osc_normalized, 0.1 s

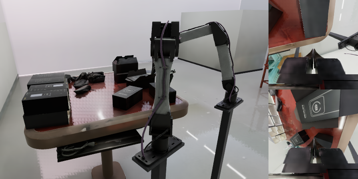R 434 -111 137, 53 27 -80, -31 -82 -48, 0. L 222 -2 130, 21 -37 -91, -44 -86 25, 0. Camera -371 769 469, 70 -62 -36, -67 -74 -1

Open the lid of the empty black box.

[-0.003, 0.002, -0.006, 0.006, 0.005, 0.000, 1.00, -0.054, -0.100, -0.046, 0.047, -0.001, -0.028, 1.00]
